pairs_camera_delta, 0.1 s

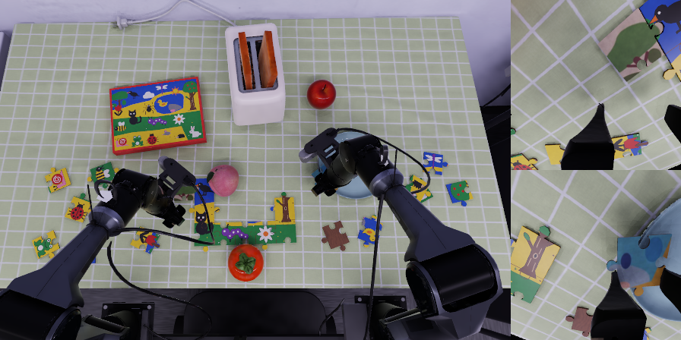R 189 28 828, -1 28 96, 80 -57 17, 47. L -219 91 813, -2 28 96, 78 60 -16, 68. Camera 848, 0 -25 -97

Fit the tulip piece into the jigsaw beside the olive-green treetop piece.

R: position x=-73 y=+32 z=-18 rotation rx=+0.7 ry=+4.5 rz=+16.4 grip=-10 | L: position x=-22 y=+22 z=-9 rotation rx=+0.4 ry=+7.8 rz=+26.7 grip=+1
